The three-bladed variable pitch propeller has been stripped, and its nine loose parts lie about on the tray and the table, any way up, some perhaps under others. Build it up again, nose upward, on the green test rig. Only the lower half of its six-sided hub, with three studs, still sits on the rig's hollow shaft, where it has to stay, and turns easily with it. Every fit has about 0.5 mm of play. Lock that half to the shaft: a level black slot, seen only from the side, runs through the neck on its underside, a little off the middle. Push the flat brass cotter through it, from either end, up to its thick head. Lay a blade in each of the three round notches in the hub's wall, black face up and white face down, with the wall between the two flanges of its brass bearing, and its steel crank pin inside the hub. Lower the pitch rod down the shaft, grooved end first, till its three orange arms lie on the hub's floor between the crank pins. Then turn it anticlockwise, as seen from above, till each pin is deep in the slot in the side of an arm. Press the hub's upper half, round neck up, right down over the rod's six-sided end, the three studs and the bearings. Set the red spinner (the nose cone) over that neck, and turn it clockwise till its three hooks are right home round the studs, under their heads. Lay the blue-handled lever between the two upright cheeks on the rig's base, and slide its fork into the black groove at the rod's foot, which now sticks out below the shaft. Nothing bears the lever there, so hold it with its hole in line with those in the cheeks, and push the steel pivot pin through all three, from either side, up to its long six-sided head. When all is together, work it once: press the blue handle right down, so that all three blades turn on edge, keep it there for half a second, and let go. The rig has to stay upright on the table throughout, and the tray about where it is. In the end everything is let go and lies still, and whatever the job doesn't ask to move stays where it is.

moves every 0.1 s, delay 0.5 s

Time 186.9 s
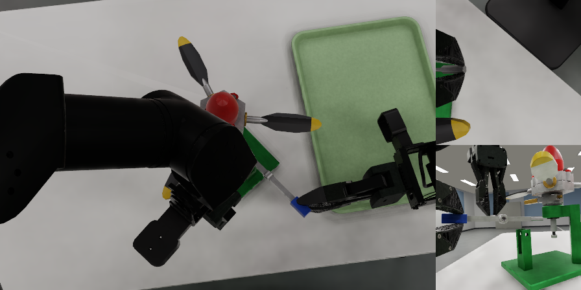C574 R533741292402503478504600494014e618670270 L496744289499600498426500568013e445618274

L504506506500501498490
L504505507
L502505507500502500490
L502505507e499514502
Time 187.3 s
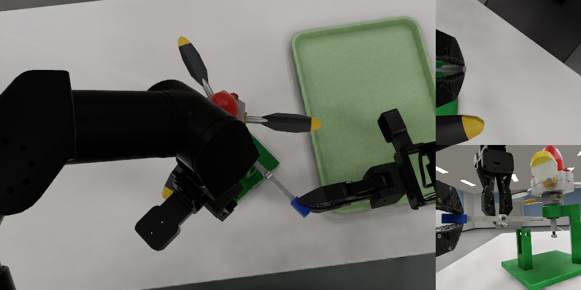C574 R533741292402503478504600494014e618670270 L497748293498600498431500572013e446624276

L502503505e495516501
L503502503
L502500502
L500500502
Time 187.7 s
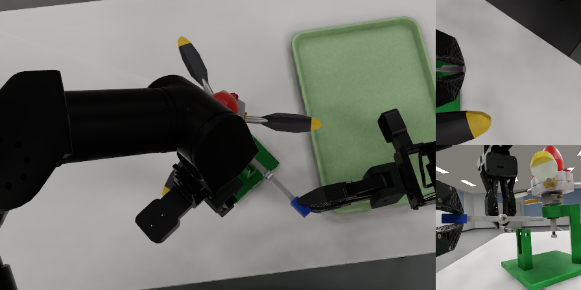C574 R533741292402503478504600494014e618670270 L498750295499600498432501574013e445630277

hold
hold
hold
hold
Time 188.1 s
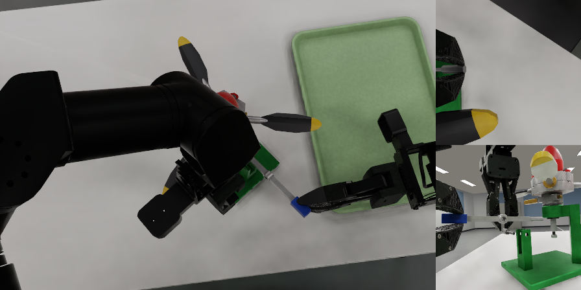C574 R533741292402503478504600494014e618670270 L498751296499600498433501574013e444633277

R497505500499502499490
R494510500499503499490
R495512500
R496512501
R497508502
R497507502
R496506502
R496506502
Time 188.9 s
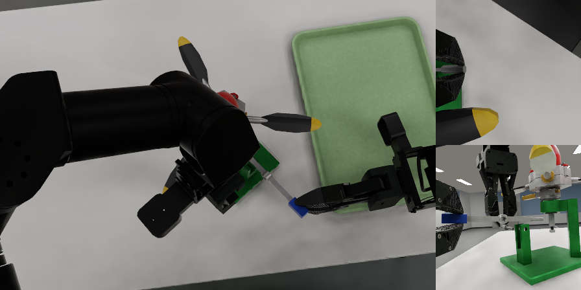C574 R532744292402503481505600493014e618671269 L498751297499600498433501574013e444633277

R496504503
R495502505
R495501504
R496500502
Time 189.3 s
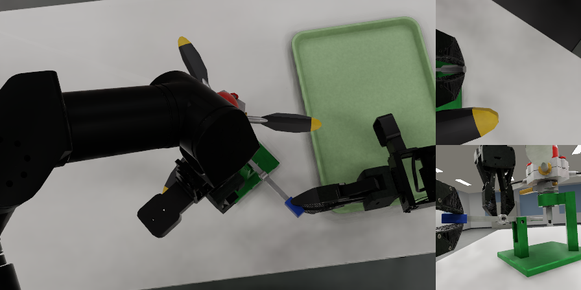C574 R531747293402503481505600493014e615674270 L498751297499600498433501574013e444633277

hold
hold
hold
R498499501
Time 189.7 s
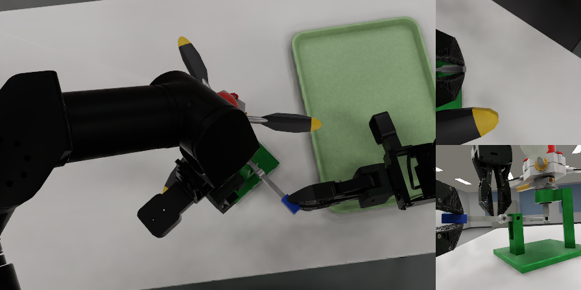C574 R529749295402504481505600493014e612675271 L498751297499600498433501574013e444633277

R497498503
R495499505
R495500506
R494499507
R494499507
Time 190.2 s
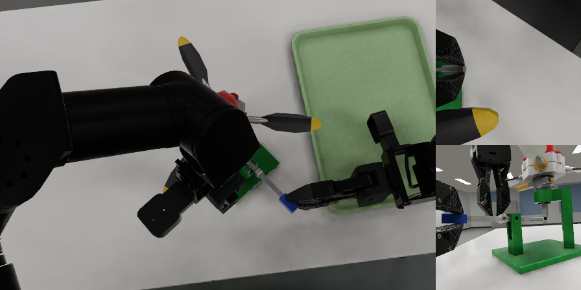C574 R529748295402503481505600493014e611676272 L498751297499600498433501574013e444633277

R496499504
R497499503
R498499503
R498499502
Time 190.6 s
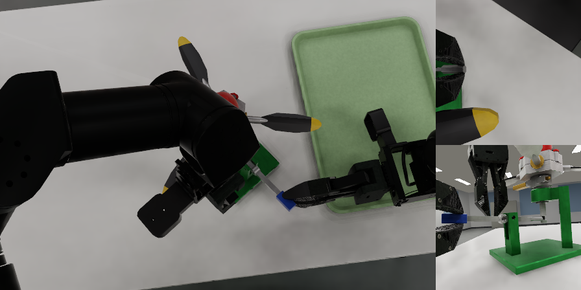C574 R527749296402504481505600493014e610676272 L498751297499600498433501574013e444633277

R498499502
R498499502
R498499502
R499499502
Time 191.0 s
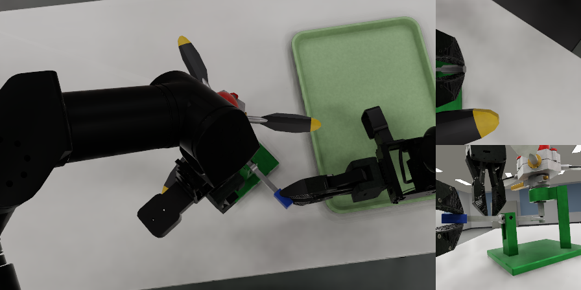C574 R527749297402503480505600492014e609676273 L498751297499600498433501574013e444633277

R499499502
R498499502
R498499502
R499499502
R499499502
R500498500
R502498497
R503498497
R504499496
R505499496
R504500496
R502500498
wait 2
